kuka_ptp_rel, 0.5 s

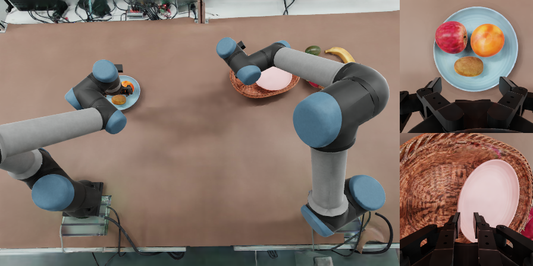R joints -152 -55 90 -118 -122 10, 564 -219 99, 18 -52 -84, 29 -78 55, 20. L joints -222 -87 131 -135 -71 -49, 448 409 122, 23 24 -94, 14 -97 -21, 85. Camera -101 4 1053, 36 3 -93, 0 -100 -3

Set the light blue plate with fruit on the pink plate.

R: PTP_REL {A1 -1.48, A2 -1.81, A3 0.83, A4 0.76, A5 0.87, A6 -0.14}
R: GRIP(20.4)
L: GRIP(84.7)
